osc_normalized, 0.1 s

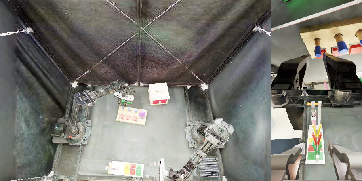R -255 -65 187, 6 86 -50, 100 -8 -1, 46. L 195 129 82, -46 12 -88, -32 -95 4, 26. Camera -231 -4 1239, 44 2 -90, 3 -100 -1

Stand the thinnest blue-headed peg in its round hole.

[0.000, 0.000, 0.000, 0.000, 0.000, 0.000, -0.74, -0.076, 0.036, 0.041, -0.060, -0.045, -0.073, -0.03]
